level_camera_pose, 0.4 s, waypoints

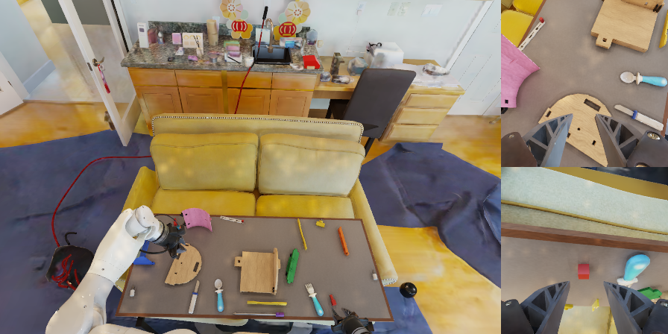R 406 1194 286, -12 71 70, -99 -1 -17, 35. L -249 1045 486, 39 91 14, 33 0 -94, 25. Camera 1451, 2 74 67, 100 -3 0
R601799322488571570401499483035 L438761372539591514533500406025

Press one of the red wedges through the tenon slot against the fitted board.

R602801323487571569401499483036 L438761372539591514533500406026
